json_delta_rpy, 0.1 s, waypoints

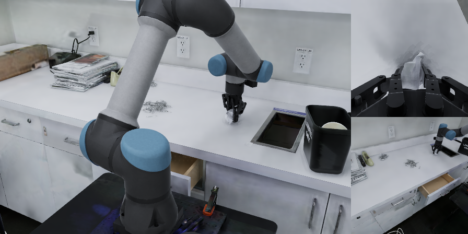R 666 -33 24, 0 0 -100, -59 -81 0, 29. Camera -629 -366 614, 83 38 -41, 42 -91 0

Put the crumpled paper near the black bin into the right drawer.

{"arm": {"position": {"x": -21.6, "y": 23.0, "z": 60.0}, "rotation": {"roll": 0.3, "pitch": -0.2, "yaw": 0.3}, "grip": 0.00}}
